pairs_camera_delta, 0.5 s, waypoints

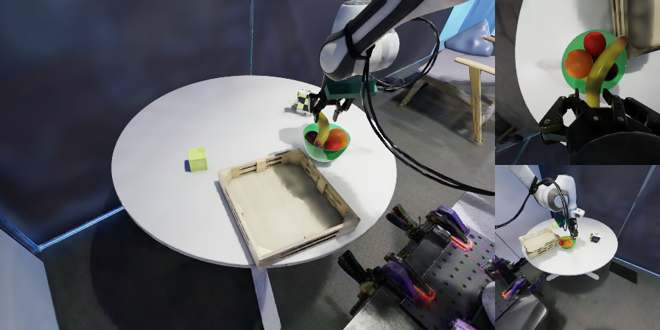R 259 -153 859, 0 67 74, -100 7 -6, 62. Camera 601, 1 -71 -70

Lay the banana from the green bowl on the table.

position x=-4 y=+9 z=+11 rotation rx=-0.5 ry=-1.5 rz=-0.2 grip=-41
